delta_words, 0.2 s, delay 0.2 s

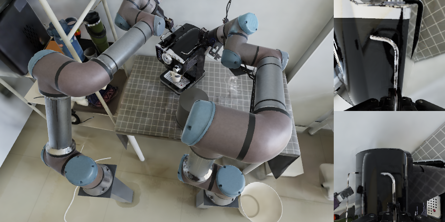R 137 699 771, -48 74 47, 52 67 -52, 6. L 7 704 900, 60 79 13, -66 39 65, 5. Camera 1030, -3 87 49, 100 3 0

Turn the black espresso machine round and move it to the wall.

R right 32 up 5 away 8 tipaway 1 ccw 6 close 6 L right 24 up 6 near 8 tipaway 1 ccw 6 close 5
